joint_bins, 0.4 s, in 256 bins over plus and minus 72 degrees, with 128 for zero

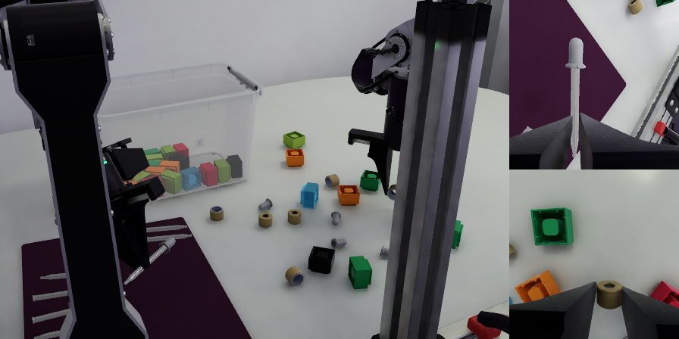R joints 7 105 60 -45 0 59, 303 -255 36, 0 0 -100, -79 -61 0, 20. L joints -8 110 73 -75 20 48, 244 195 83, -40 -28 -87, -70 -52 48, 5. Camera -355 355 518, 79 -42 -46, -47 -88 0

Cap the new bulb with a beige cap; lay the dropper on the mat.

136 116 126 129 124 137 0 128 128 128 128 128 128 0
